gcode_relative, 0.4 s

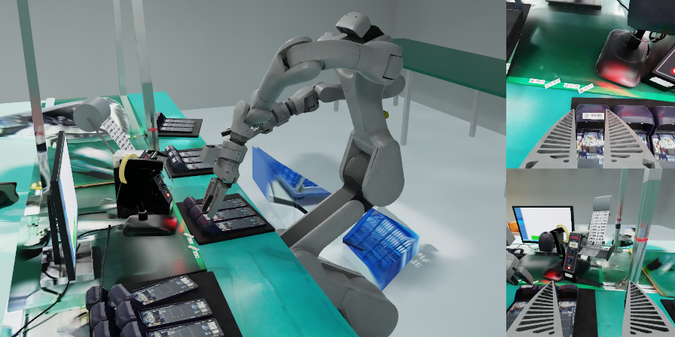R 355 -244 219, 93 4 -36, 4 -100 0, 119. L 516 30 73, 42 3 -91, 8 -100 0, 49. Camera 960 1691 841, -32 -88 -34, -94 34 0

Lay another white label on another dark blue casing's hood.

T1 G91 G1 X0.0 Y0.0 Z0.0 A0.0 B0.0 C0.0 S118.5
T2 G91 G1 X42.8 Y58.3 Z-2.1 A0.1 B-0.1 C14.9 S50.1
